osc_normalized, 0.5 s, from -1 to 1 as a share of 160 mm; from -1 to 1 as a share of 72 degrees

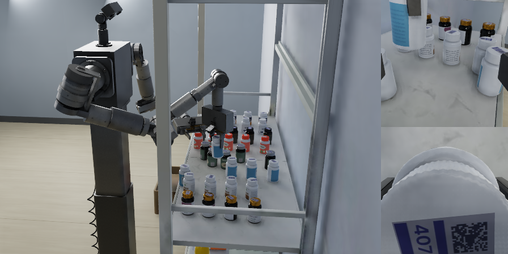R 500 -82 174, 1 1 -100, -72 70 -1, 51. L 401 35 158, 38 -91 -13, -92 -39 0, 67. Camera 558 -1776 867, -10 93 -34, 99 10 0

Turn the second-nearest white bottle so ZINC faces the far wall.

[-0.061, 0.192, -0.535, -0.001, 0.002, 0.001, 0.12, 0.000, 0.000, 0.000, 0.000, 0.000, 0.000, -0.69]
